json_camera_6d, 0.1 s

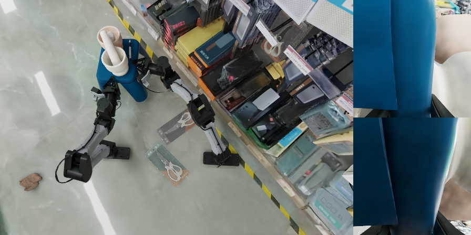R -222 -282 1161, -96 -25 14, -5 -32 -95, 35. L -327 -192 1136, 2 -95 32, -5 -32 -94, 35. Camera 1271, -3 -26 -97
{"right": {"position": [-0.222, -0.282, 1.161], "rotation": [-0.284, 0.913, -0.294, -0.052, -0.321, -0.946], "gripper": 0.035}, "left": {"position": [-0.327, -0.192, 1.136], "rotation": [-0.998, -0.005, 0.057, -0.052, -0.323, -0.945], "gripper": 0.035}}

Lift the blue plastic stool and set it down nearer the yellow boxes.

{"right": {"position": [-0.214, -0.283, 1.151], "rotation": [-0.163, 0.944, -0.288, -0.017, -0.294, -0.956], "gripper": 0.000}, "left": {"position": [-0.326, -0.187, 1.133], "rotation": [-0.996, 0.085, -0.020, -0.006, -0.291, -0.957], "gripper": 0.000}}
